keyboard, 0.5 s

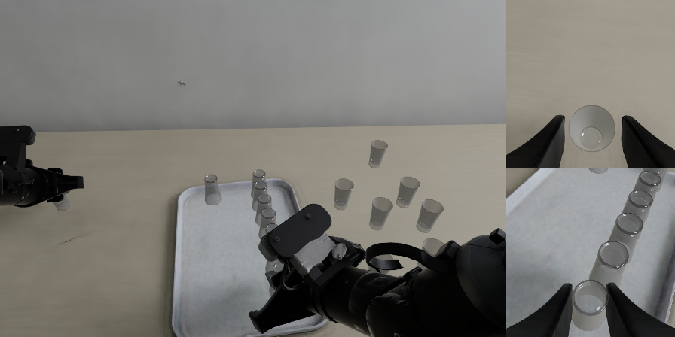R 34 411 279, -41 65 64, 82 -3 57, 25. L -369 403 459, -7 68 73, 100 0 10, 41. Camera 462, -1 63 78, 100 2 0

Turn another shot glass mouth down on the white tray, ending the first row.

R> a1 x3 L> a1 f7 w2 x12
